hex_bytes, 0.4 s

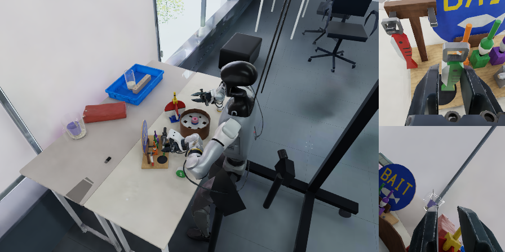R 26 782 1004, -86 -31 -40, -15 -59 79, 18. L -118 876 737, -88 46 13, 16 1 99, 18. Camera 966, 1 70 71, 100 -1 0

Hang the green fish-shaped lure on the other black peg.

800800800800800800C8F80B7CE89E8147FB7DBFFF
